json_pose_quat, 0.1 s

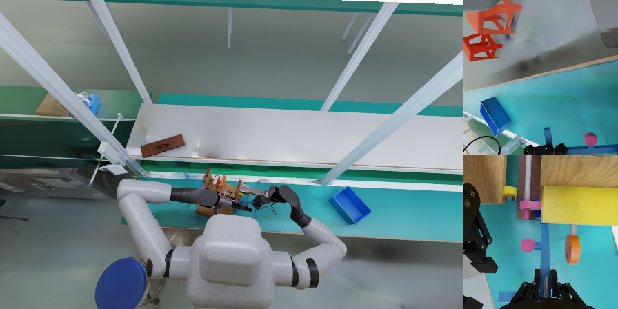R 317 -120 115, 10 32 -94, 96 -27 1, 14. L 262 -78 172, 0 -76 -66, 31 62 -72, 27. Camera 12 8 1196, 49 1 -87, 6 -100 2
{"right": {"position": [0.317, -0.120, 0.115], "rotation": [0.097, -0.784, -0.597, -0.139], "gripper": 0.014}, "left": {"position": [0.262, -0.078, 0.172], "rotation": [0.064, 0.146, 0.898, -0.410], "gripper": 0.027}}

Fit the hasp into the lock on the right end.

{"right": {"gripper": 0.000}, "left": {"position": [0.258, -0.080, 0.168], "rotation": [0.061, 0.130, 0.901, -0.410]}}
